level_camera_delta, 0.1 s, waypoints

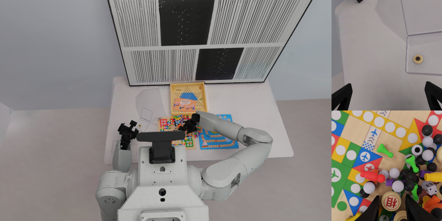R 142 1404 529, -31 94 -17, -47 0 88, 33. L -285 1279 520, -2 63 78, 86 40 -31, 89. Camera 1420, -1 89 46, 100 2 0

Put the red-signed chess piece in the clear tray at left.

R500500501500501499483 L498499501500500500499
